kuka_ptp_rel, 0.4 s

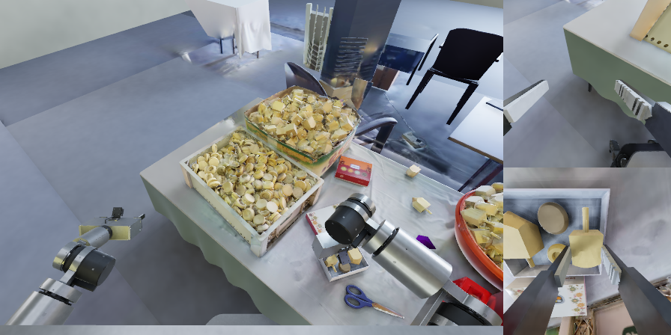R joints 124 -101 46 63 16 -96 28, 378 -249 51, -1 -1 -100, -29 96 0, 33. L joints -80 -92 106 -97 23 43 -24, 508 428 76, 74 2 -67, 0 -100 -2, 78. Torso joints 14. Base. Camera 80 -1 812, 67 1 -75, 0 -100 -1

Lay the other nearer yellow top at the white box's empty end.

R: PTP_REL {A1 0.02, A2 0.11, A3 -0.35, A4 -0.89, A5 0.00, A6 1.08, A7 0.04}
R: GRIP(48.0)
